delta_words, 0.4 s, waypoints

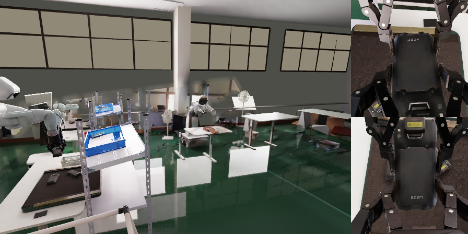R -1001 615 1418, -26 87 43, 87 2 49, 59. L -1015 627 1443, 35 67 -65, -89 2 -46, 70. Camera 938, 0 21 98, 100 0 0

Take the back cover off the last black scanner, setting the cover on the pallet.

R right 14 up 47 near 22 tipaway 1 cw 5 close 11 L up 1 near 1 tipaway 0 close 25
